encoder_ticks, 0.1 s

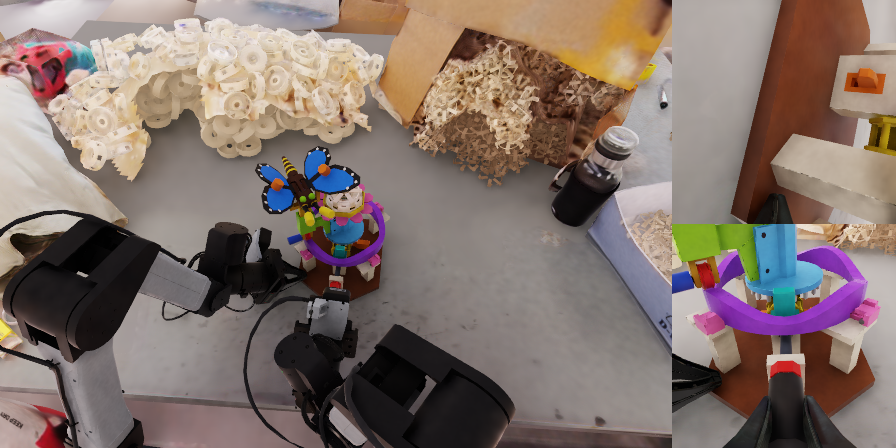R joints 55 99 17 58 53 21, 292 -47 83, 97 -1 -23, -1 -100 -3, 16. L joints -15 111 40 31 35 -59, 374 30 20, 46 -71 -53, 20 -50 84, 0. Camera -48 -95 761, 60 7 -80, 12 -99 0
2678,3175,2246,2713,2654,2282,16,1874,3312,2502,2404,2443,1382,0

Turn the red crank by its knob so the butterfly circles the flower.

2651,3178,2216,2674,2676,2274,1,1873,3326,2490,2365,2427,1383,0
